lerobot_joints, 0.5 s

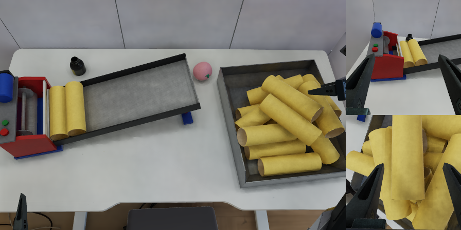R joints -26 132 -122 76 42 -47, 406 -408 217, 37 58 -73, 48 -79 -38, 71. L joints 0 4 -6 -1 3 -3, 118 341 254, 100 6 4, 6 -100 4, 80. Camera -7 3 863, 47 -2 -88, -2 -100 1
{"right_j1.pos": -25.9, "right_j2.pos": 131.9, "right_j3.pos": -122.0, "right_j4.pos": 76.3, "right_j5.pos": 42.4, "right_j6.pos": -47.3, "right_grip.pos": 74, "left_j1.pos": 0.3, "left_j2.pos": 4.3, "left_j3.pos": -5.8, "left_j4.pos": -0.6, "left_j5.pos": 2.8, "left_j6.pos": -2.9, "left_grip.pos": 82}

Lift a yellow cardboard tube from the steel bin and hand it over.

{"right_j1.pos": -23.4, "right_j2.pos": 127.3, "right_j3.pos": -99.7, "right_j4.pos": 57.8, "right_j5.pos": 42.5, "right_j6.pos": -45.1, "right_grip.pos": 71, "left_j1.pos": 2.6, "left_j2.pos": 25.1, "left_j3.pos": -20.8, "left_j4.pos": -2.6, "left_j5.pos": 0.1, "left_j6.pos": 5.0, "left_grip.pos": 80}
